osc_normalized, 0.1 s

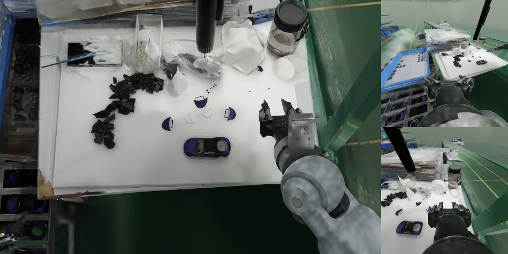R 534 -172 62, 76 4 -65, 6 -100 0, 35. L 305 346 139, 78 -21 -59, -26 -97 0, 102. Camera 155 3 991, 33 0 -94, 0 -100 0

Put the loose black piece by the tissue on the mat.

[0.064, 0.012, -0.022, 0.007, 0.009, -0.014, 0.31, 0.000, 0.000, 0.000, 0.000, 0.000, 0.000, -1.00]
